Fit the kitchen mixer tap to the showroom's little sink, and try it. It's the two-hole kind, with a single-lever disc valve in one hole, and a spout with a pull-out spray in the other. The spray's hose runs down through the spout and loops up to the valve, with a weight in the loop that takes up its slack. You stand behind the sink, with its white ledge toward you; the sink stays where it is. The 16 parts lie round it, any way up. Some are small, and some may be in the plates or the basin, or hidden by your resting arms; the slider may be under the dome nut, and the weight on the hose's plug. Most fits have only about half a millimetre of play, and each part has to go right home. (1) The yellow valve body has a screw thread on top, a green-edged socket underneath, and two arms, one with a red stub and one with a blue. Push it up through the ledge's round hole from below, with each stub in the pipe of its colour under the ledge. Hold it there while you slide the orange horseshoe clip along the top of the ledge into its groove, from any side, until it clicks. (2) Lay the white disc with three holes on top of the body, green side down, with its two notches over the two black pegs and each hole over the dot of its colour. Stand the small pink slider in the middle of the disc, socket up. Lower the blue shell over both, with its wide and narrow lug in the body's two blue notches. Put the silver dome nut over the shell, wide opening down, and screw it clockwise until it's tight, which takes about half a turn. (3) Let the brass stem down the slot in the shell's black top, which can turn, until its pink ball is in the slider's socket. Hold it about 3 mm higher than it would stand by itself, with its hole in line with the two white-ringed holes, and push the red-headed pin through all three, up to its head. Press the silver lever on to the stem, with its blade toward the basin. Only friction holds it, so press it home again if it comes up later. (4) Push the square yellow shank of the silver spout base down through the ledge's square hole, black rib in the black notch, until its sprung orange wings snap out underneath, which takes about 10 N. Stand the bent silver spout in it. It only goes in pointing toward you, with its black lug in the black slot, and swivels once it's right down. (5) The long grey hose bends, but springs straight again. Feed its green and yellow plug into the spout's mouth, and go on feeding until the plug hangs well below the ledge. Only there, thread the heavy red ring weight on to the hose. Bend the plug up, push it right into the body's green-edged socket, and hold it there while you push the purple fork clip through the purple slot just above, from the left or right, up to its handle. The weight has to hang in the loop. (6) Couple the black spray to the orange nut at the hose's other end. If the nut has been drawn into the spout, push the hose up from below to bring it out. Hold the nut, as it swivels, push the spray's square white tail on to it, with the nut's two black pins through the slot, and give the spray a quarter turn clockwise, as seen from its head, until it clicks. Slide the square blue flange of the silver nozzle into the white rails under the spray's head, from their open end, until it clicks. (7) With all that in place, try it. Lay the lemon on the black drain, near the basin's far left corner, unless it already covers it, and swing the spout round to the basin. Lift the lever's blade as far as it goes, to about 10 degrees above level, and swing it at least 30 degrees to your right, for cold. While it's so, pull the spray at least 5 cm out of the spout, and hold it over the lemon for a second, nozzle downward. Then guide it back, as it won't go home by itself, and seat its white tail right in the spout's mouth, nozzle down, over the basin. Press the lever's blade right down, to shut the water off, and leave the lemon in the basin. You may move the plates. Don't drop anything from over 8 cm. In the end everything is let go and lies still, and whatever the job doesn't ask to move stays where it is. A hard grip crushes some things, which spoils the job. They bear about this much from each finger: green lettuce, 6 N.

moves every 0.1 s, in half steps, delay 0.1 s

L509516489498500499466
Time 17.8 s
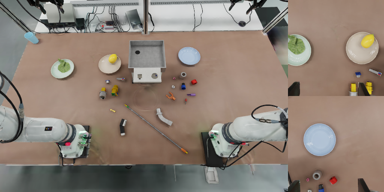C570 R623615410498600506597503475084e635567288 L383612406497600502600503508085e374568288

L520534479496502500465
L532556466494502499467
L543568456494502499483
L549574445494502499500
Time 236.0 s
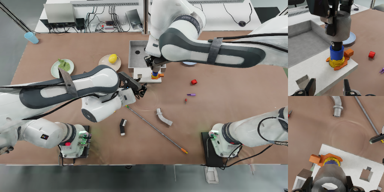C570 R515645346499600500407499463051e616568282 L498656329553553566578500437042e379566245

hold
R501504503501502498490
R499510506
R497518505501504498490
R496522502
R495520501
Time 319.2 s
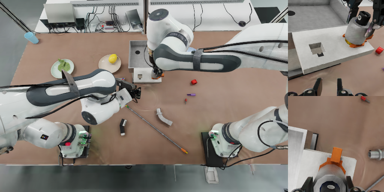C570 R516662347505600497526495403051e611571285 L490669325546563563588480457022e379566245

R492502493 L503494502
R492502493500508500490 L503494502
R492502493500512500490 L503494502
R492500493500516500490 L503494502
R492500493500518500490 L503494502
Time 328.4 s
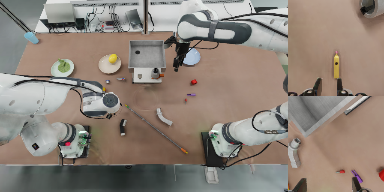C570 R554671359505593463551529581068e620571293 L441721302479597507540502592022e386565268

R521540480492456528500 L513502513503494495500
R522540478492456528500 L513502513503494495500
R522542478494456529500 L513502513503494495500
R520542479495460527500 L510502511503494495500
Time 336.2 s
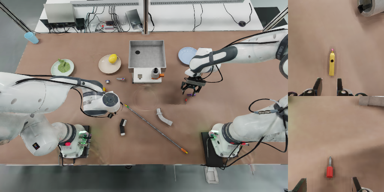C570 R583724333488582443402501522068e630576307 L443721303481598508537500593022e387565268

R502496501
R502496501
R502496501
R502496501
R502496501
R502496501
R502496501
R502496501
R503496499
R503496499
R503496499
R501496498
R501506491500502500460 L497512501499502502500
R499516483500502500460 L495526501
R497526475500504500460 L492538505499504502500
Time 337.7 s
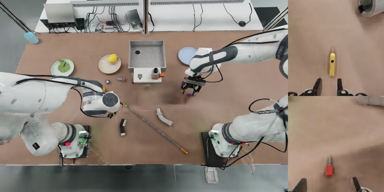C570 R583724333488582444402501522060e630577307 L442721303481598508538500593022e387565269

R495534469500504500475 L494548506
R496532472500504500490 L497548505
R495530474e511510516 L497552505494498499500
R493526477e515508514 L499550506494498499500
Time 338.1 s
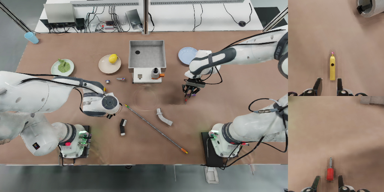C570 R583727331487581443403500522027e630577308 L441724303481598510541498591022e388566270

R495520481501506498500 L500544507494496499500
R500520481501506498500 L501542505495496501500
R501520482501506498500 L501540505496496500500
R501520482502506497500 L503538507
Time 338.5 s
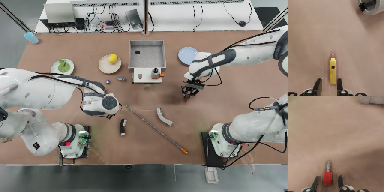C570 R582729329486581443403500523027e632578310 L440727303481598510542499591022e391567273

R501518482502504497500 L505536508496496500500
R500516484e515506509 L505534508494496499500
R500514484e519506511 L505532508494496499500
R501512487 L507530509496496500500
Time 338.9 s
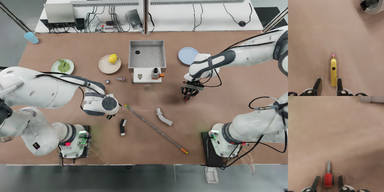C570 R582731328487582444403500523027e632579311 L439729303481598510542499591022e392567275

R503514488499506497500 L507530509496496500500
R502512489499506497500 L507528509496496500500
R502512489 L507526509496496500500
R499510490 L508526510496494500500
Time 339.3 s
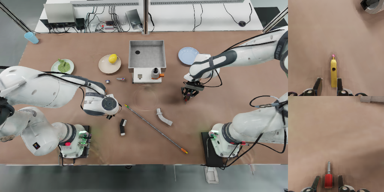C570 R582731328486581444403500524027e634579312 L439730303481598510543499590022e393568276

R501510491 L508524510496494500500
R501508491 L509524508496494500500
R501508491 L509524508496496500500
R501508491 L509524508496496500500
R501508491 L509524508496496500500
R501508491 L509524508496496500500
R501508491 L509524508496496500500
R502506492 L508524507495496501500
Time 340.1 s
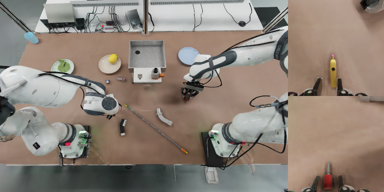C570 R582731327486582444403501525027e634580312 L439730303482598510543499590022e393568276

R500504496 L504520505496496502500
L502516501
L501510498
L499506497
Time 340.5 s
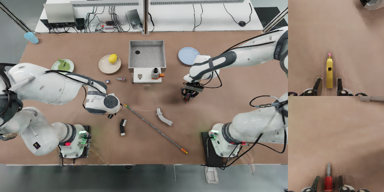C570 R582732326486582444403501525027e634580312 L440733304481598508541500591022e396569279

L497502498
L497502498
L497502498
L497502498
L497502498
L497502498
L497502498
L497502498
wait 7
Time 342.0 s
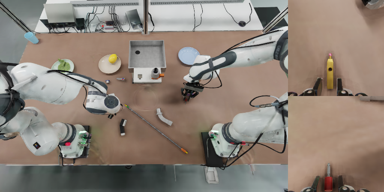C570 R582732326486582444403501526027e634580312 L440733304481598508541501591022e396569280

hold
hold
hold
hold
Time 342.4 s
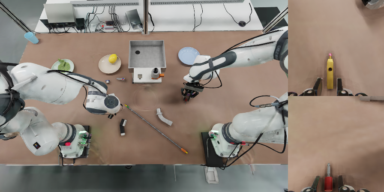C570 R582732326486582444403501526027e634580312 L440733304481598508541501591022e396569280

hold
hold
hold
hold
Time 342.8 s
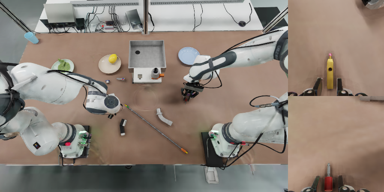C570 R582732326486582444403501526027e634580312 L440733304481598508541501591022e396569280

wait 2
R502500501
R503500502501498503500
R505498503
R505498503
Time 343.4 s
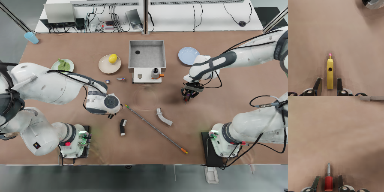C570 R582732326486582444403501526027e634580312 L440733304481598508541501591022e396569280

R505498503
Re511502502
Re511502502
hold
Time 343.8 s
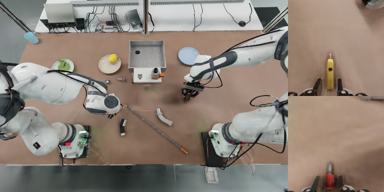C570 R583732327486582444403501525027e635580312 L440733304481598508541501591022e396569280

hold
R498502496
R498502496
R498502496
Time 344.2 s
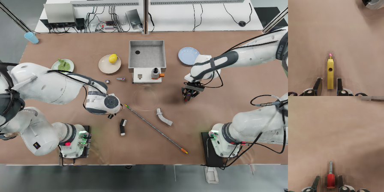C570 R583732327486582445403500525027e636580312 L440733304481598508541501591022e396569280

hold
hold
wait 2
R499500502500500500473 L500498500500500500478
R499500502500498500473 L500498500500500500478
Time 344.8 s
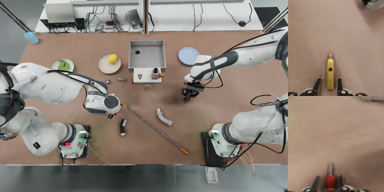C570 R583732327486582444403500525027e636580312 L440733304481598508541501591022e396569280

R499500502500498500474 L500498500500500500479
R499500502500500500489 L500498500500500500491
R499500502500500500489 L500498500500500500491
R499500502500500500489 L500498500500500500491
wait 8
L502478501
L502456501
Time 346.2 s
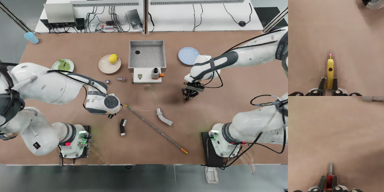C570 R583732327486582444403500525011e636580312 L440733304481598508540501591009e396569279

L507428504499500495491
L511406509501500491491
L511392513500502488491
Re513504505 L503412511502502492491
